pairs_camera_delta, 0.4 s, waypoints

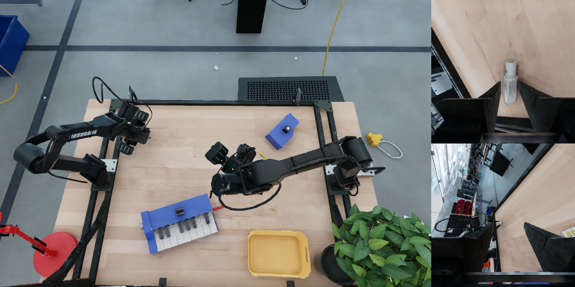R 9 30 867, -45 -49 74, 55 50 67, 54. L -321 -44 1121, 20 6 98, -41 91 2, 31. Camera 1013, -2 -42 -91

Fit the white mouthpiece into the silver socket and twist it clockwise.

R: position x=+0 y=+0 z=+0 grip=+1 | L: position x=+0 y=+0 z=+0 rotation rx=+0.1 ry=+0.0 rz=+0.0 grip=-22
